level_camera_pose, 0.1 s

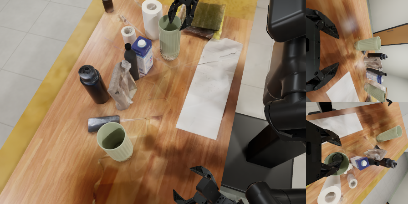R 55 806 780, -36 88 -31, -66 0 75, 60. L 41 907 126, -61 60 52, 66 2 75, 95. Camera 1062, -6 90 44, 100 6 0
R514701445464588469434500575060 L510727281439560552566502575095

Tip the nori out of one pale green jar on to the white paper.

R514704445464588469434500575042
